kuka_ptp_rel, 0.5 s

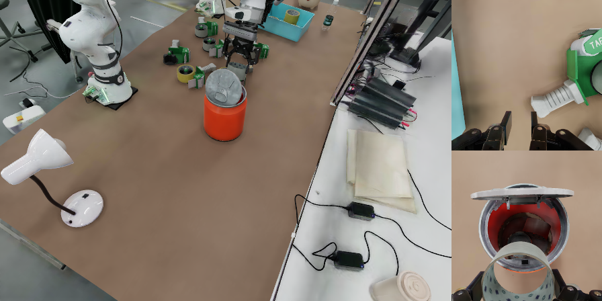R joints 5 12 21 -106 -23 107 122, 552 -364 267, 1 -36 -93, -100 -5 1, 81. L joints 28 -1 -54 -143 0 142 -18, 417 329 134, 0 0 -100, -11 -99 0, 29. Camera 850 -1141 863, -22 54 -81, 89 45 6

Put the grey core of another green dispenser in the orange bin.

R: PTP_REL {A1 0.16, A2 1.24, A3 -0.41, A4 1.69, A5 -0.68, A6 -0.72, A7 0.89}
R: GRIP(57.8)
L: PTP_REL {A1 2.66, A2 -3.51, A3 5.93, A4 -2.50, A5 -4.47, A6 0.02, A7 13.14}
L: GRIP(27.9)
